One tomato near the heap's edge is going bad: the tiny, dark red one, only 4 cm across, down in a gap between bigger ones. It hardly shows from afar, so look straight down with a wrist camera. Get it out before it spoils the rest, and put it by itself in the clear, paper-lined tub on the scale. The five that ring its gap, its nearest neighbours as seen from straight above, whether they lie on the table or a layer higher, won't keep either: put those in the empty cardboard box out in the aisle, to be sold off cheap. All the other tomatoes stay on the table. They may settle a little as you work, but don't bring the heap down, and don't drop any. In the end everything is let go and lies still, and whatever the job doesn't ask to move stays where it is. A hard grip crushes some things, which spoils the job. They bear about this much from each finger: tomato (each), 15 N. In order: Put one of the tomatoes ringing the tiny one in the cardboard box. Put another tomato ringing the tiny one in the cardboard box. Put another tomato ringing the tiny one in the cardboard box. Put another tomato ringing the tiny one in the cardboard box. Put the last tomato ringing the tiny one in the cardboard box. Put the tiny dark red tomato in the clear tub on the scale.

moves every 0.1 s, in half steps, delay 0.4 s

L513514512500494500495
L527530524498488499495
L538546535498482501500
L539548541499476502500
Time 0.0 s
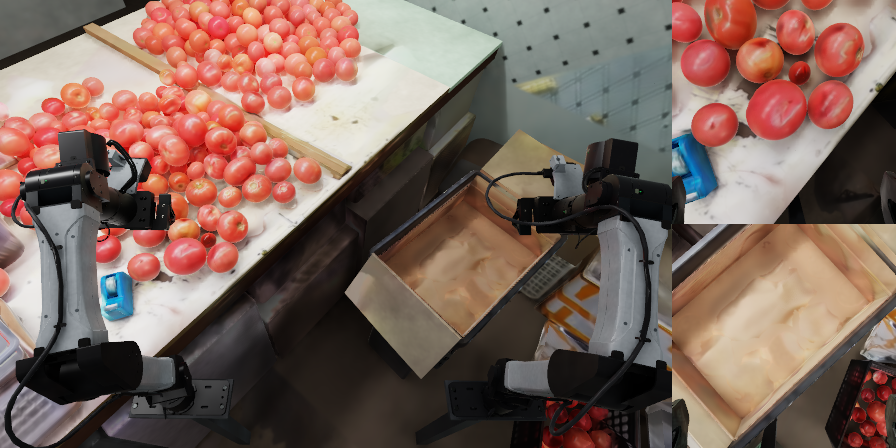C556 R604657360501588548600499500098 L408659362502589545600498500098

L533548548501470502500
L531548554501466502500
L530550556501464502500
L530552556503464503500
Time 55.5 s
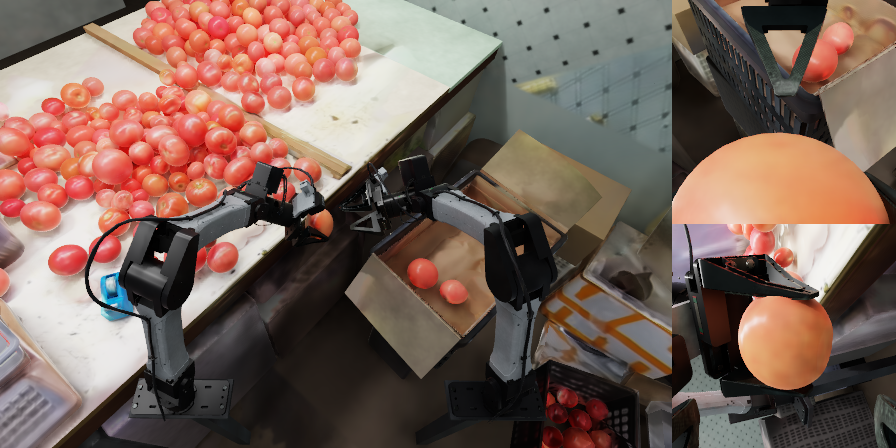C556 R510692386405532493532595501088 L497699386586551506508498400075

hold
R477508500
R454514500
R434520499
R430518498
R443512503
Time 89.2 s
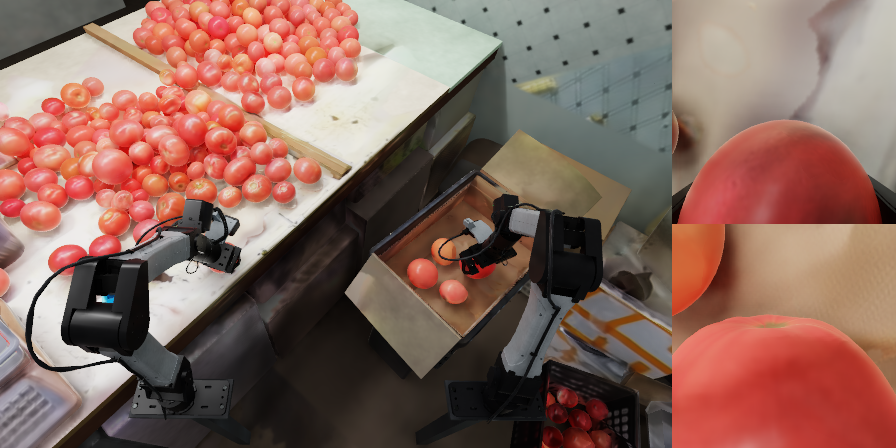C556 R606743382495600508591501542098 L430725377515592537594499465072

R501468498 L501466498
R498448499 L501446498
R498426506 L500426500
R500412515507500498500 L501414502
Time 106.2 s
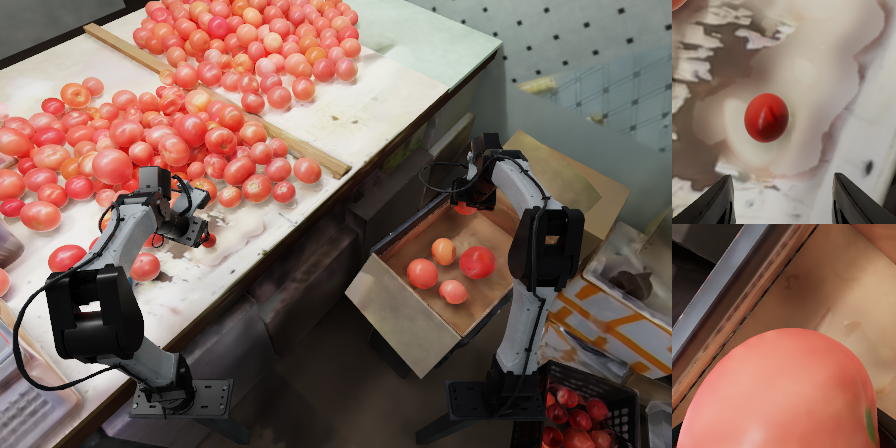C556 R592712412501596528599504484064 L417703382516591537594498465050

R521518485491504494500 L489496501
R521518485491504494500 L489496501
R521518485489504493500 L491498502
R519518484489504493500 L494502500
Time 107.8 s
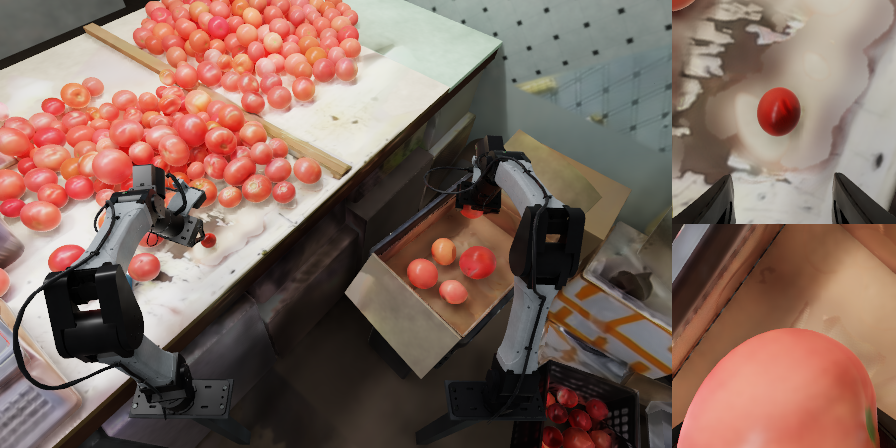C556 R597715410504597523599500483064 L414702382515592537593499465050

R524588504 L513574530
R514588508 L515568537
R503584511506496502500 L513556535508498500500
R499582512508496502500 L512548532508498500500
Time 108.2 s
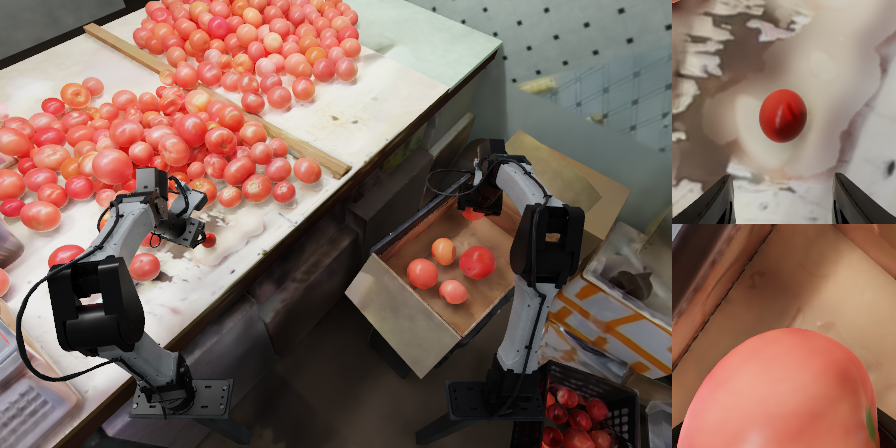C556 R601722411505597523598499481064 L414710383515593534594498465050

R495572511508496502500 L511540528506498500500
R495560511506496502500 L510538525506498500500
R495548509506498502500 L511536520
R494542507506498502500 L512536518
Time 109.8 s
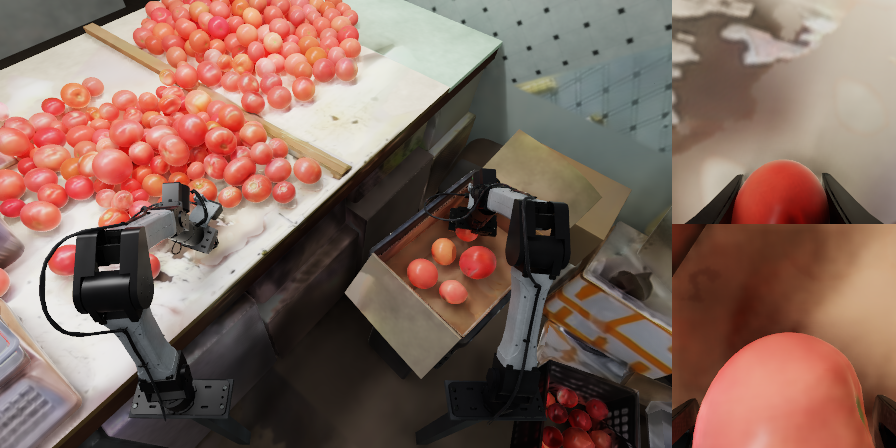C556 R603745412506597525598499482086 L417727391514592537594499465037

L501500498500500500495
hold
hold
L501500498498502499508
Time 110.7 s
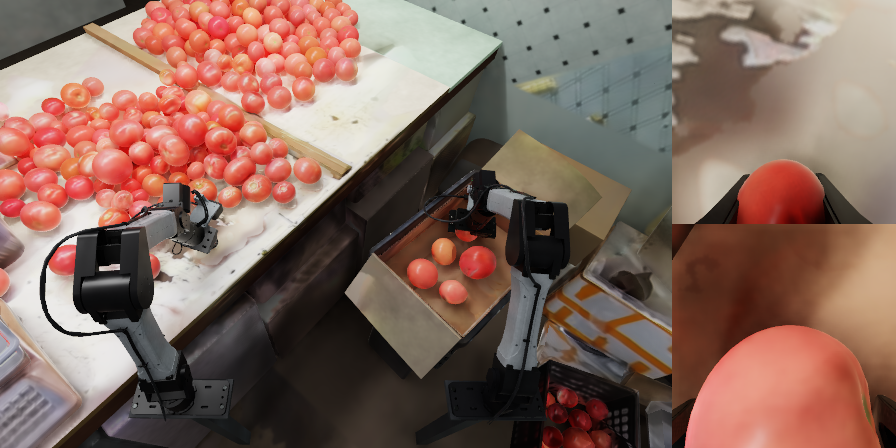C556 R603746412505597524598499483086 L417727391514592537594499466032

R502394517509500498500 L500408508506500500500
R502406517511500499500 L499430504
R502424515511500499500 L500454500
R501444511508500500500 L500470500
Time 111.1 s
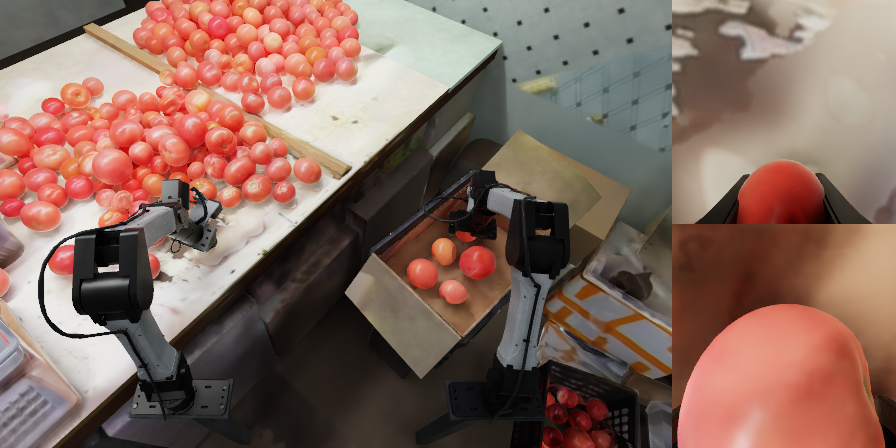C556 R603745409505598519598499483086 L417722391515593535594498466032

R501452511506500500500 L499472504
R503452513509500498500 L500470506
R502452515509500498500 L500470508
R502454515509500498500 L499470510506500500500
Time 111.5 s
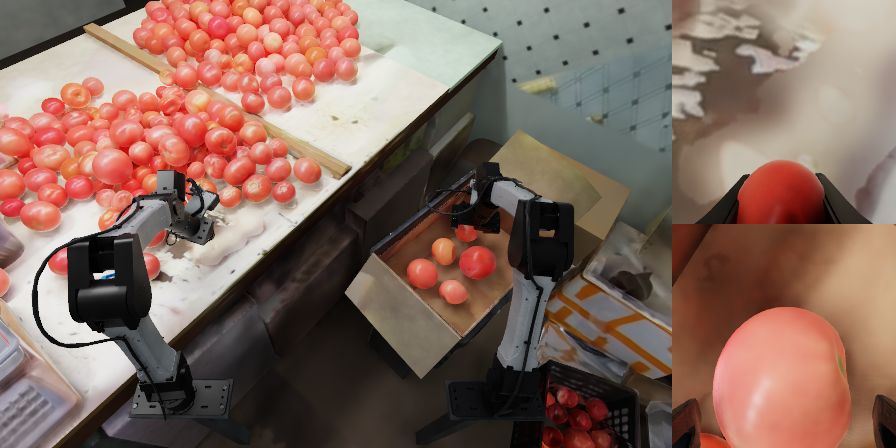C556 R603739410505598521598499483086 L417717390515593535594498466032

R503464513509500498500 L500476508506500500500
R502480507 L499486504
hold
R501510498
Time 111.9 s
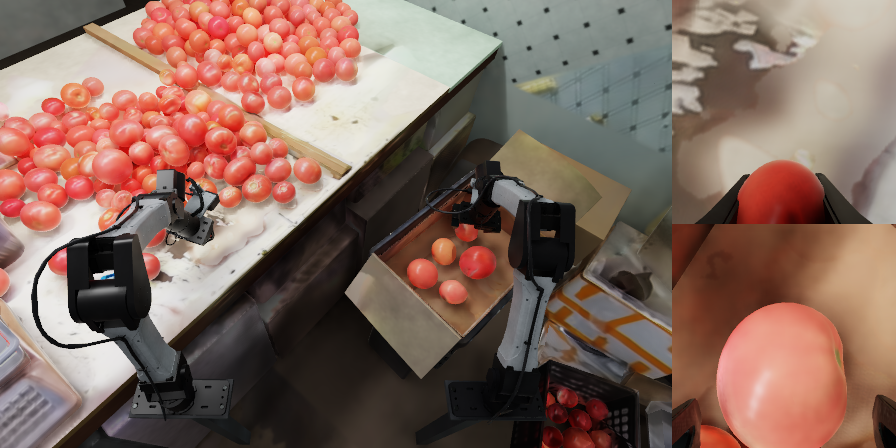C556 R603736410505598521598499483086 L417716390515593535594498466032

R499510496
R499510496
R501510496
R501510496
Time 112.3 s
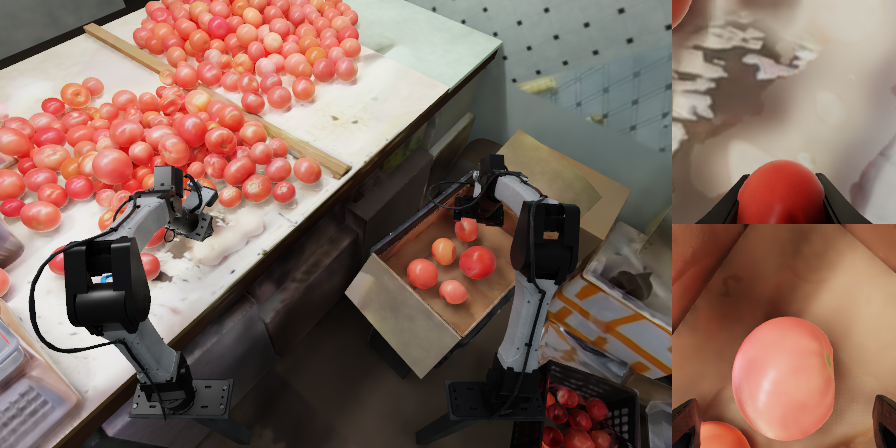C556 R603731412505597525598500483086 L418713391515592537594499465032

R499510496
R499510498
R499510498
R501508498
R501508498
R501482498 L486486490500494500500
R498456499 L470468480499486502500
R500428500 L457450466499480502500
R500400506 L445436458499472502500
R501384504 L442434455499470502500
R500376500 L440436455498468501500
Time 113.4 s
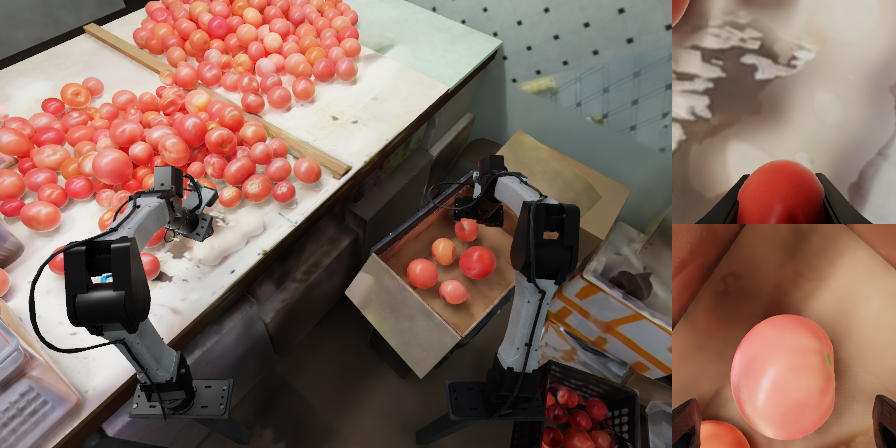C556 R603732411505597523598499483086 L417712390515592537594499466032

R500374494 L440440455495468503500
R499376489 L438440452495468503500
R498402485 L439440450495468503500
R499426481 L439440448495468503500
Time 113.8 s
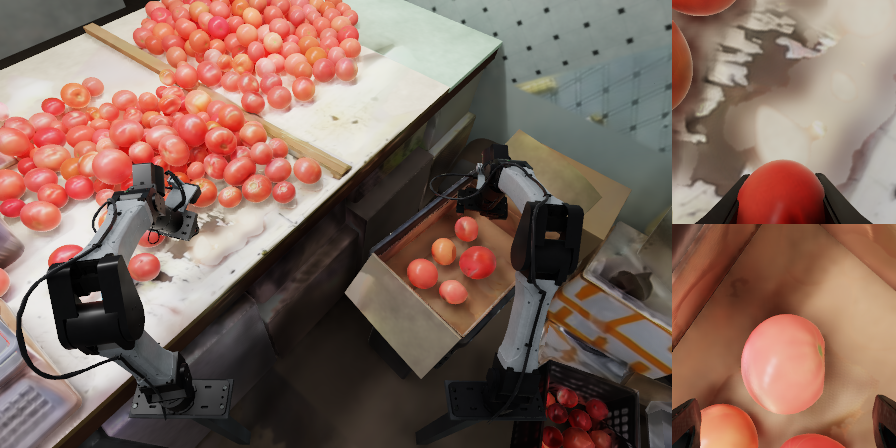C556 R603720413505597524598499483086 L409702385510591541598498478032

R499452481 L439440448495468503500
R500464485 L439442448493468502500
R500466494 L438446446493468502500
R501464498 L437450443493468502500
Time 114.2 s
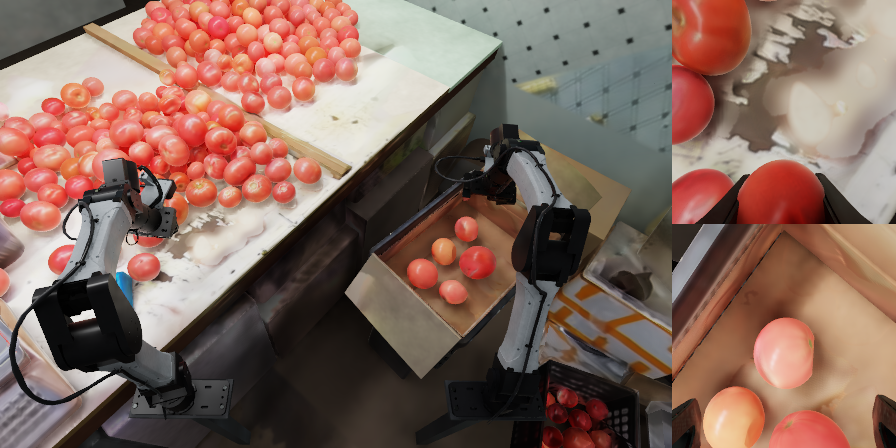C556 R603707414505597525598500483086 L400692379504591542600498493032

R499464502 L436458439493468502500
R499466502 L434460437493468502500
R499468502 L432466436493468502500
R500476500 L432470436495470503500
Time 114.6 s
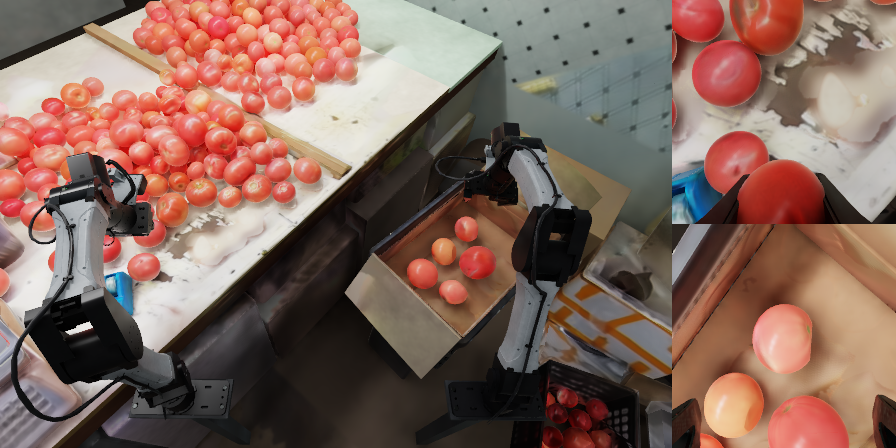C556 R603707412505598522599499483086 L391682373498591542600498509032

R500486500 L430476436495470503500
R500494500 L430480436495472503500
L430484438497474503500
L431488440497476503500
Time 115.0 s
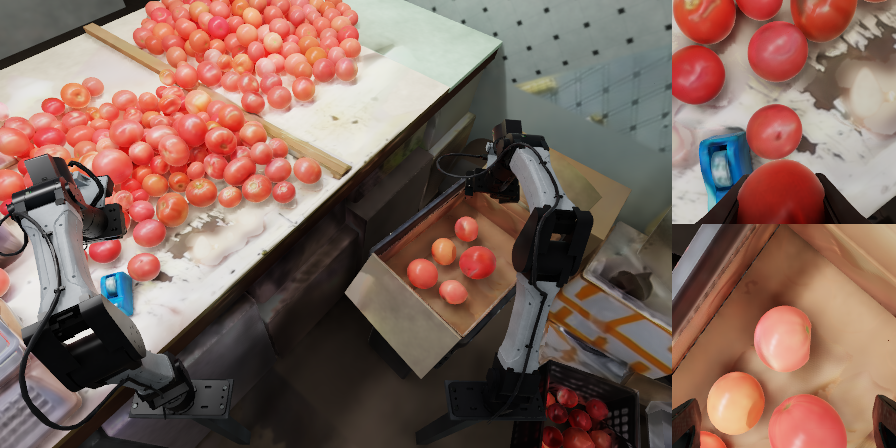C556 R603704412505597524598499483086 L380676364491591541597498525032

L431492442498478501500
L432494444498480501500
L432498446498480501500
L431506448496482499500
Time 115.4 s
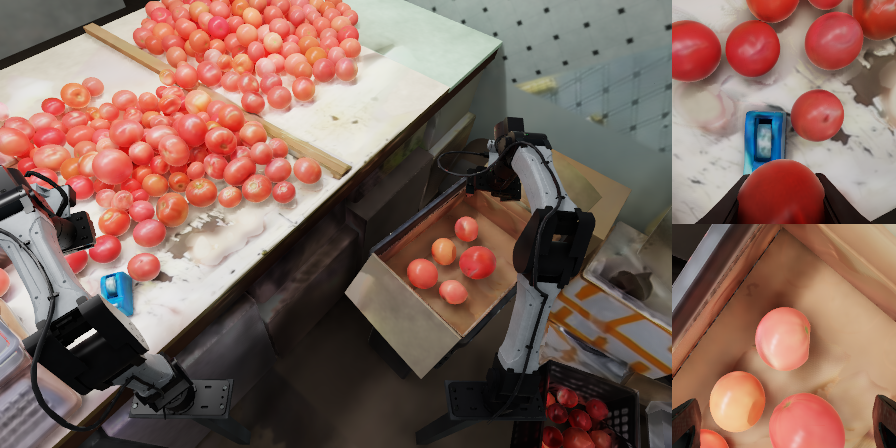C556 R603703412505597524598499483086 L368674354484591538591498542032

L429508450497480497500
L427508449499480498500
L429506450498480499500
L429506450498480499500
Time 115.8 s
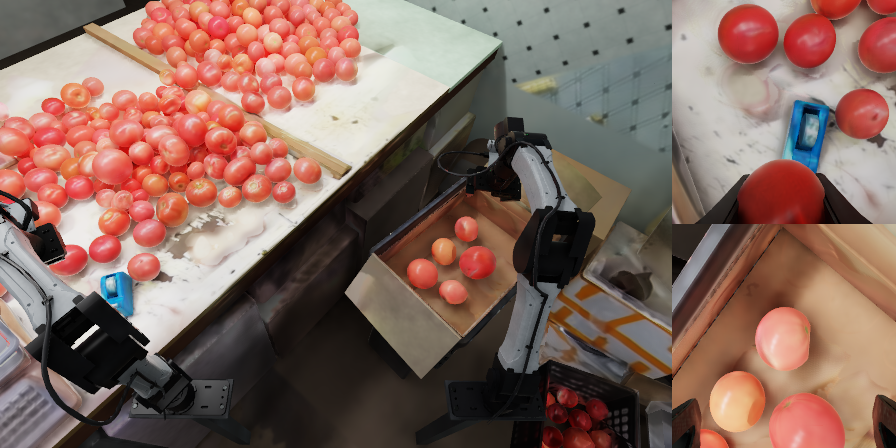C556 R603703412505597524598499483086 L357672344478591536584500554032

L426504451498480499500
L424504451498480499500
L425506449498480499500
L425508449499480498500
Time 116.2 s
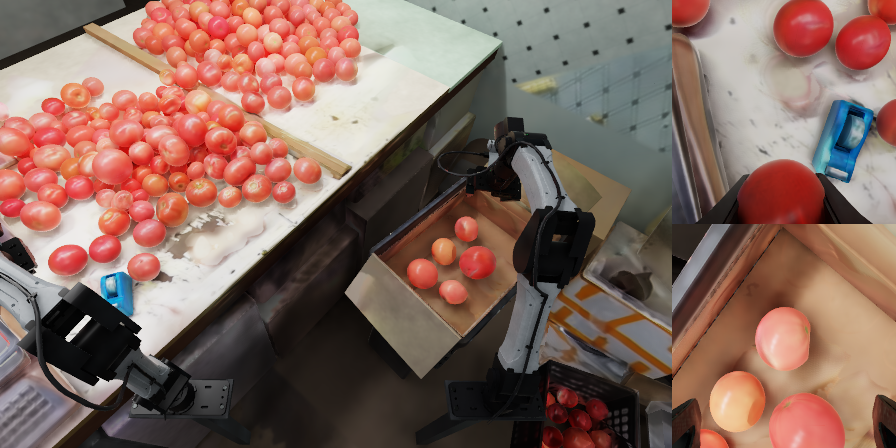C556 R603703412505597524598499483086 L345673335474591532576499565032

L425508447499480498500
L425508447499478498500
L430510446499478498500
L430512446499478498500
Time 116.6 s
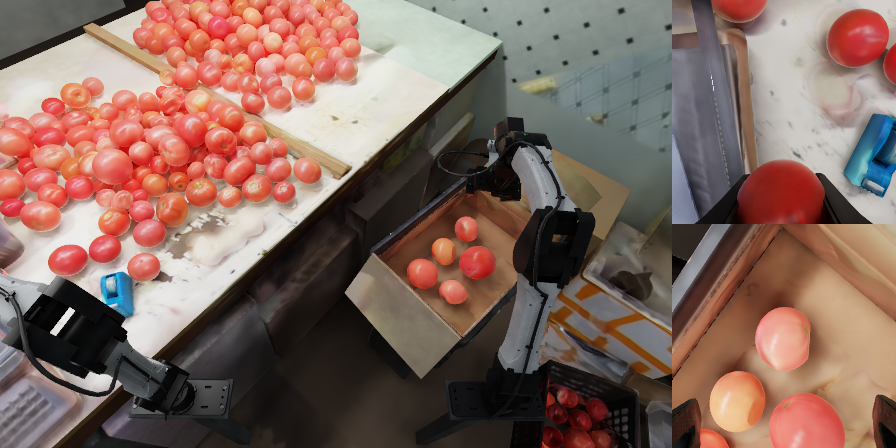C556 R603703412505597524598499483086 L335672328470591529568500573032

L430522446499478496500
L430530446499476496500
L434546447499478496500
L435554449499480498500
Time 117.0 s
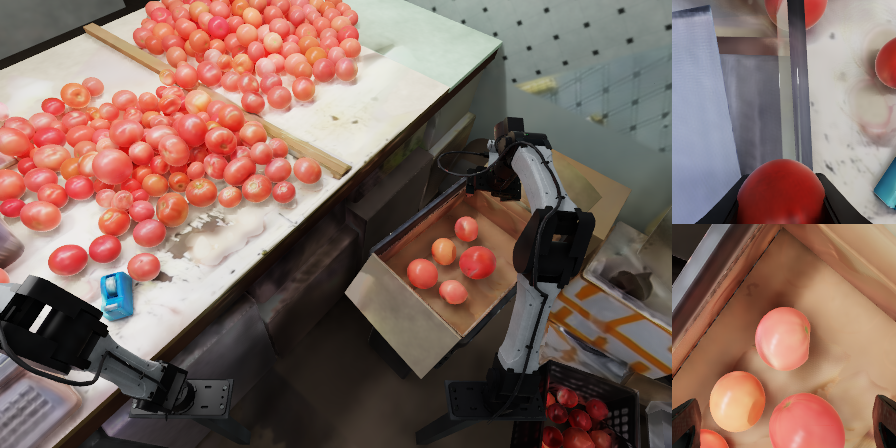C556 R603703412505597524598499483086 L323672319466590525559500581032

L437562456498484499500
L443566464498488501500
L455562473498490501500
L466562478498494499500
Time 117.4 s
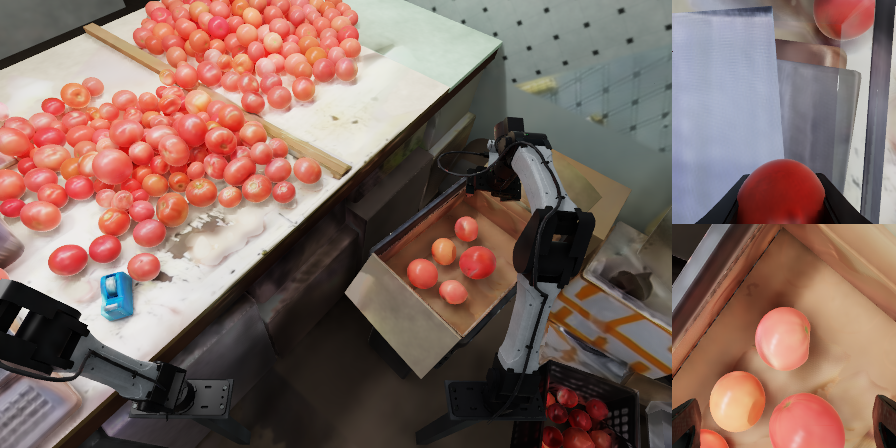C556 R603703412505597524598499483086 L313677310465591521549498587032

L472556482
L475552485
L479550486
L480544488
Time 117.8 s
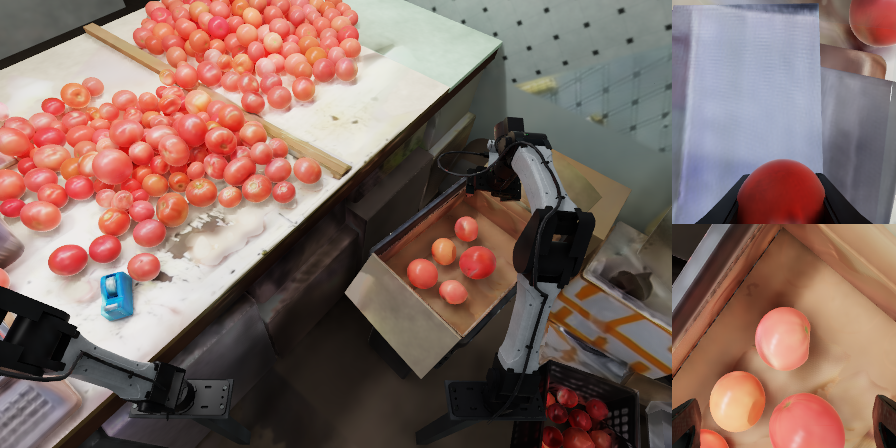C556 R603703412505597524598499483086 L307684306464591520546498589032

L484542490
L486542490
L488542491
L490542491
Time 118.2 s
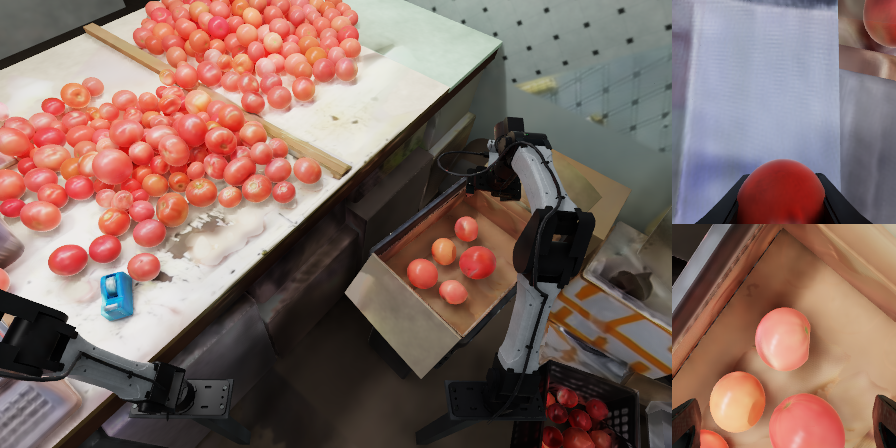C556 R603702412505597525598499483086 L306688305463591520545499589032

L490538491
L490534491
L490526491
L490522491
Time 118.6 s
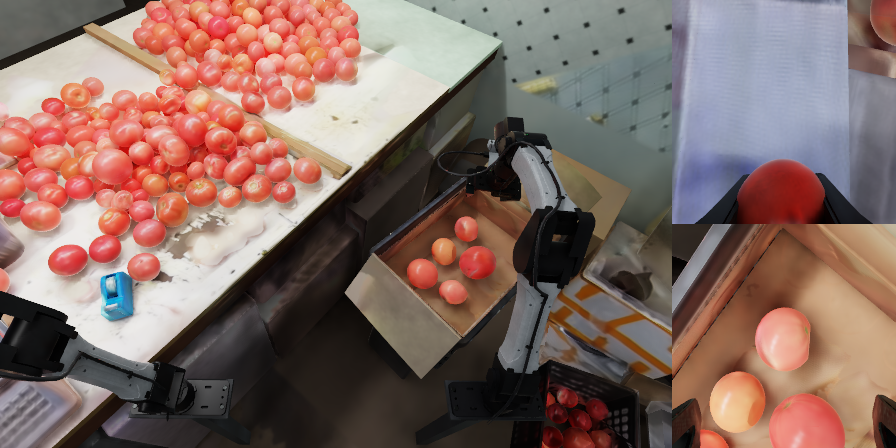C556 R603703412505597525598499483086 L305691305463591520545499589032

L492524492
L494524492
L494522492
L497518495
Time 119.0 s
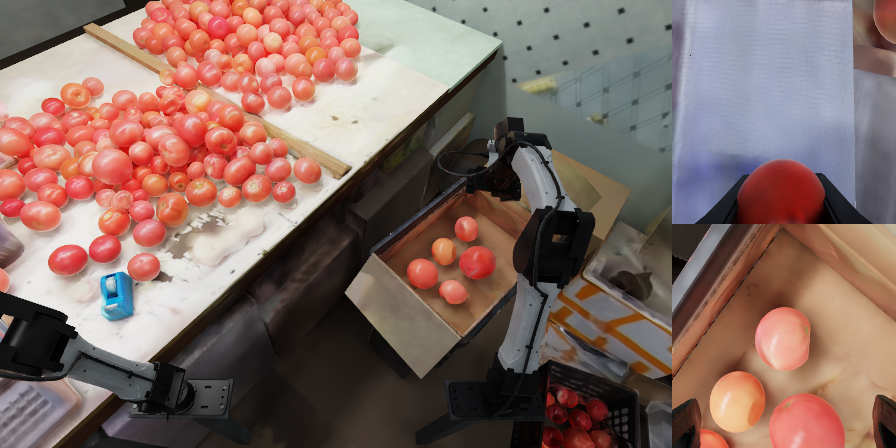C556 R603703412505597525598499483086 L305692305463591520545499589032

L499508498
hold
hold
hold
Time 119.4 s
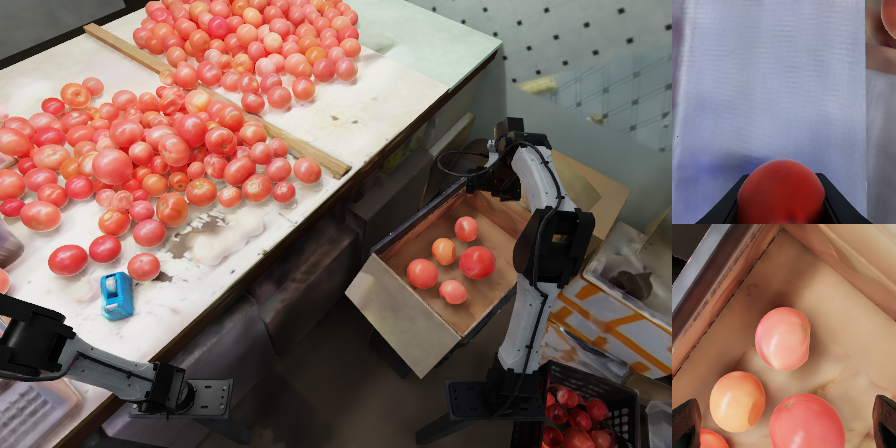C556 R603703412505597525598499483086 L304695304464591520544498590032

L501498498498498501526
L501498498498498499526
L501498498500500500514
hold
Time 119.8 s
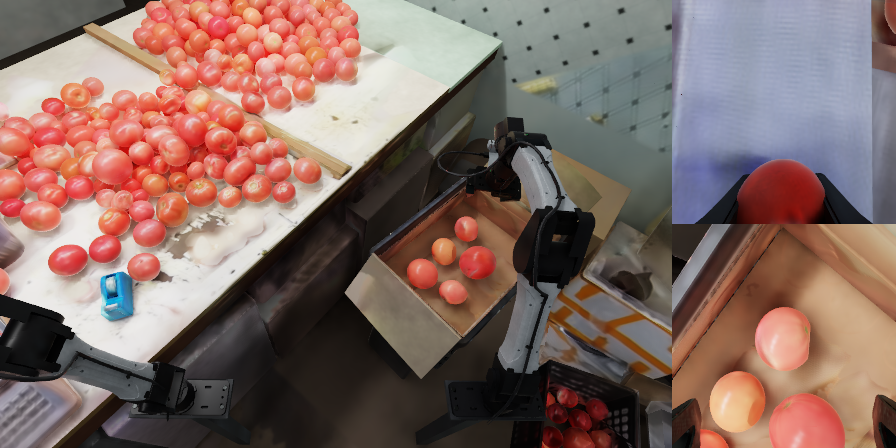C556 R603703412505597524598499483086 L304695304464591519544498590032

hold
hold
L506474500
L511452497
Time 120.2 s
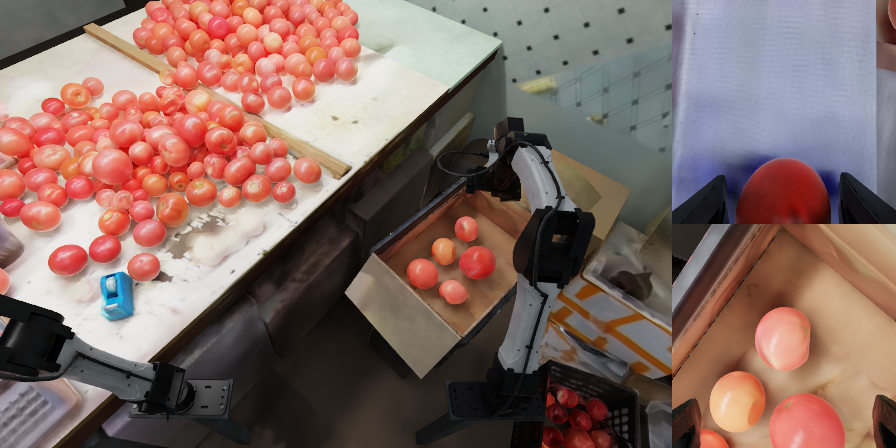C556 R603703412505597524598499483086 L304696304464591519544499590056

L514426493
L519412493
L527410493
L533414492
L537422493502500494500
L537430493500500492500
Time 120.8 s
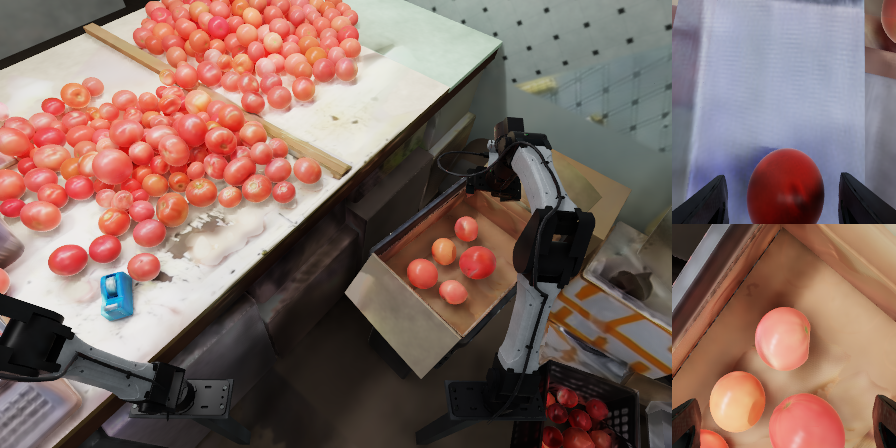C556 R603703412505597524598499483086 L304689303462591519544500590056

L532464498501500490500
L525490500501502488500
L518514501502502486500
L512516501501502490500
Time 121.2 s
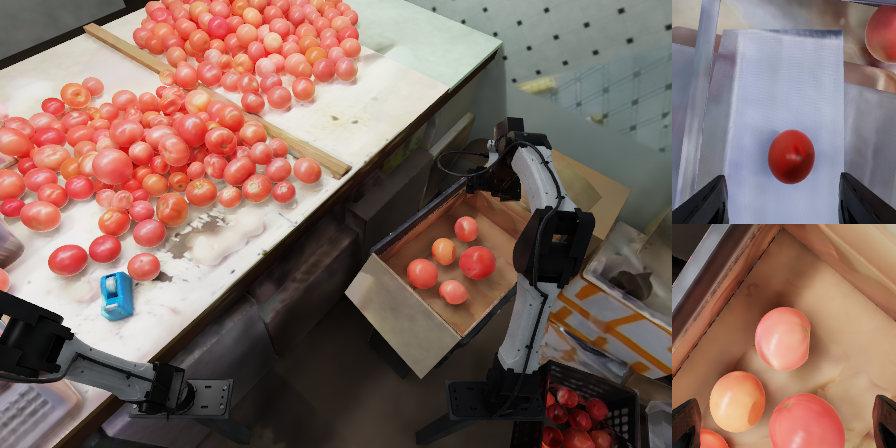C556 R603703412505597524598499483086 L305673302459589518543502590056

L506508502502500494500
L506502502
L504502501
hold
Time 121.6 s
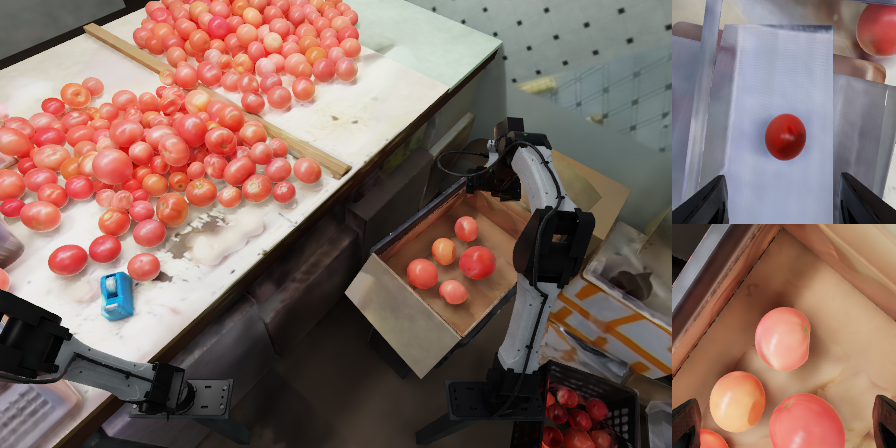C556 R603703412505597524598499483086 L308670302461590518543501590056

hold
hold
hold
hold
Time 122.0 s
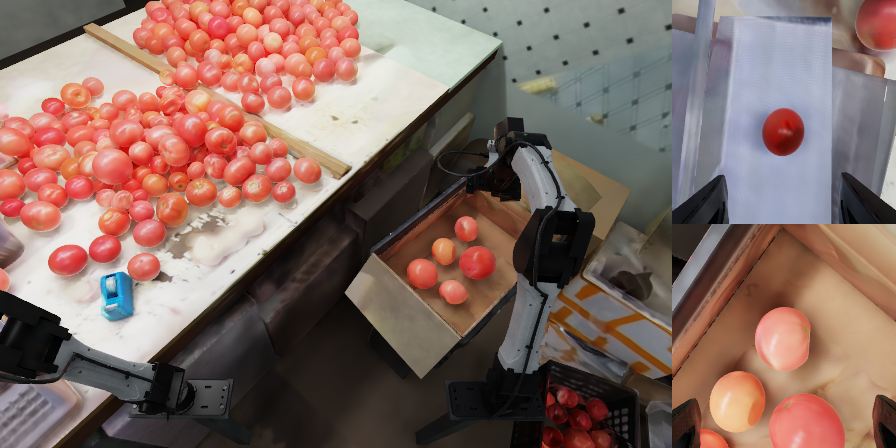C556 R603703412505597524598499483086 L309671301463591518543500590056

hold
hold
hold
hold
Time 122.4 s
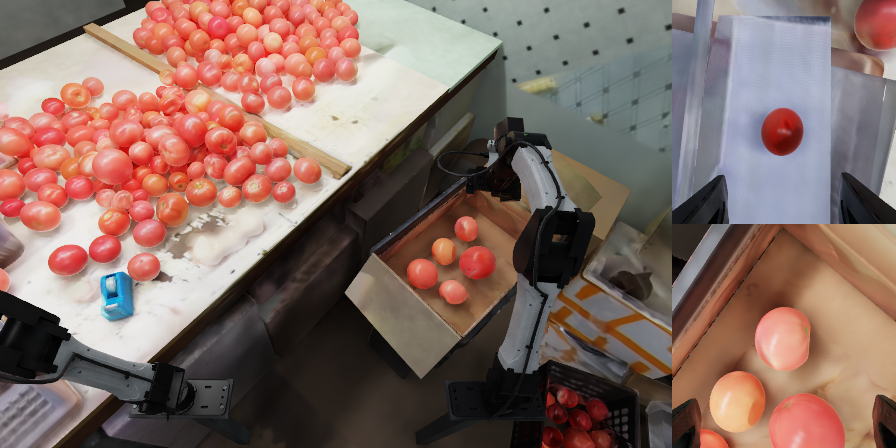C556 R603703412505597524598499483086 L309671302463591519544499590056

hold
hold
hold
hold
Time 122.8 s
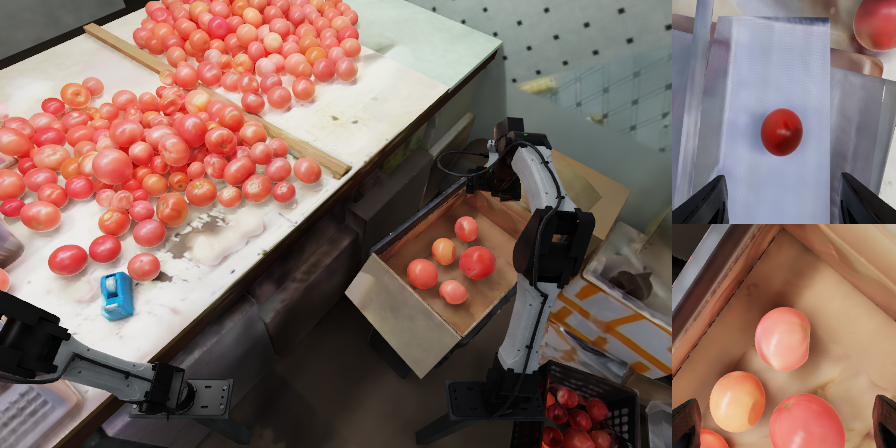C556 R603703412505597524598499483086 L309671302463591519544499590056

hold
hold
hold
hold
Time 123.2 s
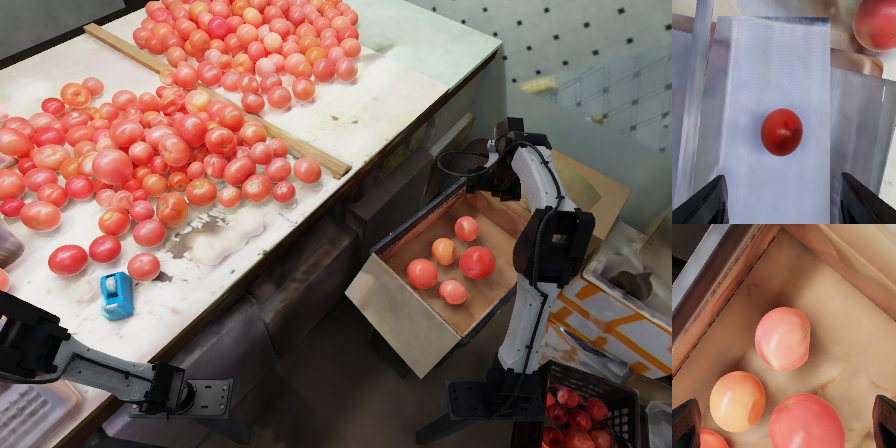C556 R603703412505597524598499483086 L309671302463591519544499590056

done
